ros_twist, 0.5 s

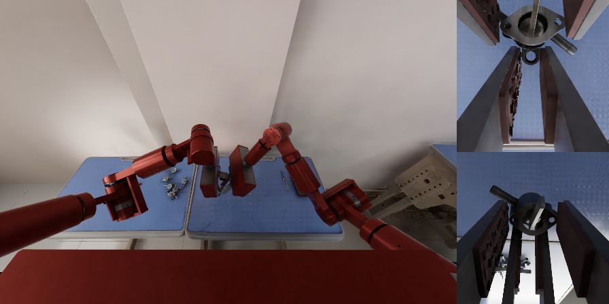R 420 17 81, -4 47 -88, -100 -7 0, 29. L 420 48 66, 0 -8 -100, -100 1 0, 11. Base. Head 0 48. Camera 111 -2 637, 67 0 -74, 0 -100 0

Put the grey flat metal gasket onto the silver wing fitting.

right_twist: {linear: {x: 0.003, y: 0.005, z: -0.002}, angular: {x: 0.00, y: 0.01, z: 0.00}}
right_gripper: {position: 0.026}
left_twist: {linear: {x: 0.000, y: 0.000, z: 0.000}, angular: {x: 0.00, y: 0.00, z: 0.00}}
left_gripper: {position: 0.000}
cmd_vel: {linear: {x: 0.000, y: 0.000}, angular: {z: 0.000}}
head: {pan: 0.00, tilt: 0.00}
